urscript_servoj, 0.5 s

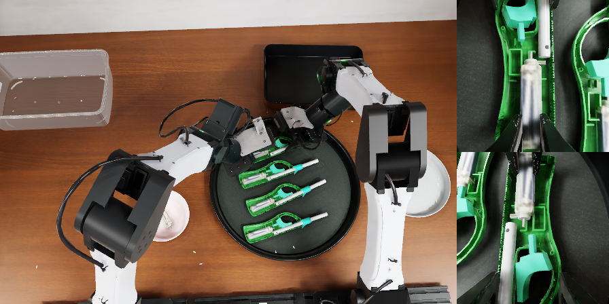R joints 2 141 105 -72 -39 -113, 392 -128 22, -26 62 -74, 94 34 -5, 42. L joints -31 118 68 -15 20 35, 354 -35 25, 17 -51 -84, -94 -33 1, 13. Camera 21 28 897, 37 -1 -93, -4 -100 0
servoj([0.0436, 2.4614, 1.8320, -1.2599, -0.6827, -1.9770]) # right
rq_move(140) # right
servoj([-0.5483, 2.0540, 1.1925, -0.2541, 0.3452, 0.6065]) # left
rq_move(219) # left

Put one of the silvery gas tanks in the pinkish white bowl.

servoj([0.0499, 2.4541, 1.8209, -1.2424, -0.6822, -1.9678]) # right
rq_move(149) # right
servoj([-0.5067, 1.4281, 0.7944, -0.4414, 0.1394, -0.0332]) # left
rq_move(255) # left
